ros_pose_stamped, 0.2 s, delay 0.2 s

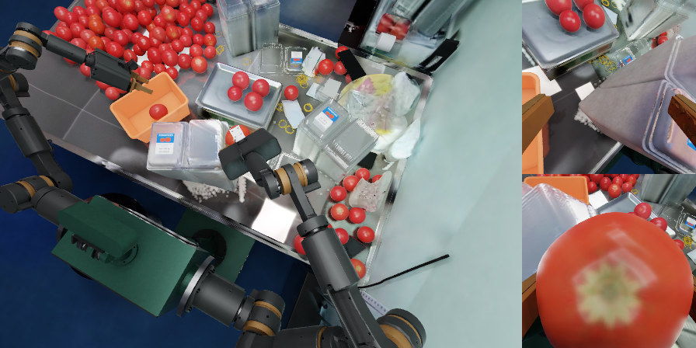R 408 -115 435, 44 56 -71, 83 -55 8, 67. L 450 252 398, 29 -62 -73, -49 -75 44, 72. Camera 192 -302 1080, 23 13 -96, 45 -89 -1
right_pose: {position: {x: 0.4078, y: -0.1148, z: 0.4354}, orientation: {x: -0.807, y: -0.449, z: -0.354, w: 0.148}}
right_gripper: {position: 0.0665}
left_pose: {position: {x: 0.4503, y: 0.2524, z: 0.3984}, orientation: {x: 0.908, y: -0.198, z: 0.226, w: 0.292}}
left_gripper: {position: 0.0718}

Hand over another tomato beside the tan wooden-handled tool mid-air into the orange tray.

right_pose: {position: {x: 0.4199, y: -0.0147, z: 0.4802}, orientation: {x: -0.719, y: -0.523, z: -0.417, w: 0.189}}
right_gripper: {position: 0.0655}
left_pose: {position: {x: 0.4450, y: 0.1914, z: 0.4800}, orientation: {x: 0.882, y: -0.196, z: 0.124, w: 0.410}}
left_gripper: {position: 0.0720}
